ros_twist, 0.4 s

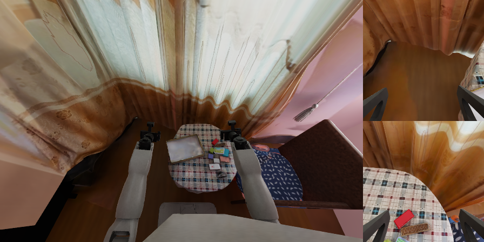R 606 -285 242, 81 -6 -59, 3 -99 15, 89. L 599 279 222, 77 6 -63, -3 -99 -14, 89. Base. Camera 158 59 953, 60 0 -80, 0 -100 0

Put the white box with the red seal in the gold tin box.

right_twist: {linear: {x: 0.000, y: 0.000, z: 0.000}, angular: {x: 0.00, y: 0.00, z: 0.00}}
right_gripper: {position: 0.089}
left_twist: {linear: {x: 0.000, y: 0.000, z: 0.000}, angular: {x: 0.00, y: 0.00, z: 0.00}}
left_gripper: {position: 0.089}
cmd_vel: {linear: {x: 0.047, y: 0.012}, angular: {z: 0.000}}
